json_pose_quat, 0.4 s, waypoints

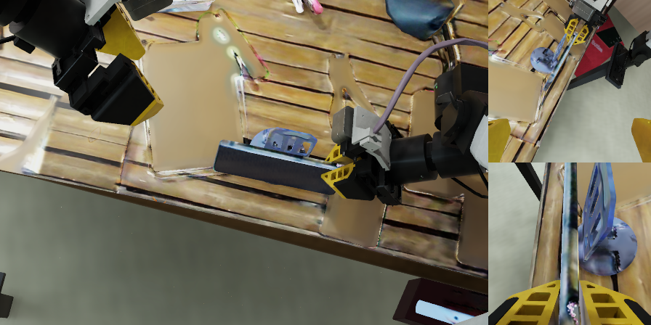R 240 -180 70, -13 74 -66, 98 0 -20, 11. L 247 70 244, -6 -78 -63, -77 -36 52, 94. Camera 0 3 846, 28 -8 -96, 17 -98 13
{"right": {"position": [0.240, -0.180, 0.070], "rotation": [0.351, -0.673, -0.612, -0.221], "gripper": 0.011}, "left": {"position": [0.247, 0.070, 0.244], "rotation": [0.401, 0.810, -0.397, 0.159], "gripper": 0.094}}

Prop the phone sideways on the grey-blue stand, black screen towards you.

{"right": {"position": [0.240, -0.179, 0.066], "rotation": [0.353, -0.672, -0.614, -0.219], "gripper": 0.000}, "left": {"position": [0.247, 0.070, 0.243], "rotation": [0.400, 0.810, -0.397, 0.159]}}
